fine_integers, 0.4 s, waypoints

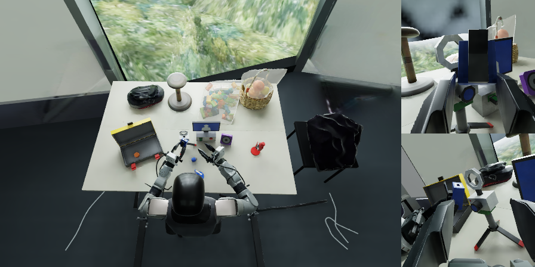R 324 -42 169, 69 71 13, 70 -60 -38, 52. L 344 68 149, 83 -51 24, -50 -86 -11, 34. Camera -144 -41 1193, 47 1 -88, 1 -100 0
32397,-4220,16931,-16175,-3336,-15494,5159,34353,6771,14885,16503,-5642,21859,3356

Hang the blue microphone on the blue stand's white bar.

32044,-1515,16888,-15356,-3787,-13967,5078,33641,3521,15148,15137,-6688,21975,0
